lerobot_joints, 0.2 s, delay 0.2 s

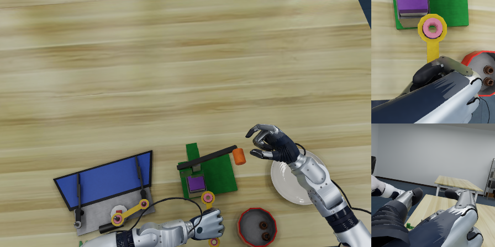R joints -53 -83 41 -8 90 -7 15, 310 -97 405, -18 96 23, 98 15 15, 27, tips 12 74 136, 13 114 135, -1 78 86, -15 79 84, -29 84 78. L joints -41 56 -64 -40 61 -10 -18, 183 -14 119, 27 -12 -95, 4 -99 14, 15, tips -4 85 130, -7 113 131, 4 82 83, 18 84 81, 32 88 73. Camera 71 45 1030, 43 0 -90, -5 -100 -2
{"right_j1.pos": -53.3, "right_j2.pos": -82.6, "right_j3.pos": 41.1, "right_j4.pos": -8.3, "right_j5.pos": 90.4, "right_j6.pos": -7.0, "right_j7.pos": 15.2, "right_grip.pos": 30, "right_thumb_x.pos": 12.3, "right_thumb_y.pos": 74.4, "right_thumb_z.pos": 135.8, "right_index_x.pos": 13.1, "right_index_y.pos": 114.4, "right_index_z.pos": 134.6, "right_middle_x.pos": -0.6, "right_middle_y.pos": 77.9, "right_middle_z.pos": 85.7, "right_ring_x.pos": -15.0, "right_ring_y.pos": 79.4, "right_ring_z.pos": 84.0, "right_little_x.pos": -29.4, "right_little_y.pos": 83.9, "right_little_z.pos": 77.8, "left_j1.pos": -40.9, "left_j2.pos": 56.4, "left_j3.pos": -63.8, "left_j4.pos": -40.5, "left_j5.pos": 61.2, "left_j6.pos": -10.0, "left_j7.pos": -17.6, "left_grip.pos": 17, "left_thumb_x.pos": -3.9, "left_thumb_y.pos": 84.6, "left_thumb_z.pos": 130.3, "left_index_x.pos": -6.8, "left_index_y.pos": 113.3, "left_index_z.pos": 130.7, "left_middle_x.pos": 3.8, "left_middle_y.pos": 81.7, "left_middle_z.pos": 83.3, "left_ring_x.pos": 18.0, "left_ring_y.pos": 83.7, "left_ring_z.pos": 80.8, "left_little_x.pos": 31.9, "left_little_y.pos": 88.1, "left_little_z.pos": 73.4}

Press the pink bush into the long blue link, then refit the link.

{"right_j1.pos": -60.5, "right_j2.pos": -79.0, "right_j3.pos": 41.5, "right_j4.pos": -16.3, "right_j5.pos": 94.2, "right_j6.pos": 3.1, "right_j7.pos": 6.8, "right_grip.pos": 32, "right_thumb_x.pos": 12.3, "right_thumb_y.pos": 74.5, "right_thumb_z.pos": 135.8, "right_index_x.pos": 12.9, "right_index_y.pos": 113.8, "right_index_z.pos": 134.4, "right_middle_x.pos": -0.6, "right_middle_y.pos": 77.9, "right_middle_z.pos": 85.7, "right_ring_x.pos": -15.0, "right_ring_y.pos": 79.4, "right_ring_z.pos": 84.0, "right_little_x.pos": -29.4, "right_little_y.pos": 83.9, "right_little_z.pos": 77.8, "left_j1.pos": -42.3, "left_j2.pos": 59.7, "left_j3.pos": -62.1, "left_j4.pos": -40.2, "left_j5.pos": 58.7, "left_j6.pos": -10.0, "left_j7.pos": -20.3, "left_grip.pos": 0, "left_thumb_x.pos": -3.9, "left_thumb_y.pos": 84.6, "left_thumb_z.pos": 130.3, "left_index_x.pos": -6.7, "left_index_y.pos": 113.0, "left_index_z.pos": 130.6, "left_middle_x.pos": 3.8, "left_middle_y.pos": 81.7, "left_middle_z.pos": 83.3, "left_ring_x.pos": 18.0, "left_ring_y.pos": 83.7, "left_ring_z.pos": 80.8, "left_little_x.pos": 31.9, "left_little_y.pos": 88.1, "left_little_z.pos": 73.4}
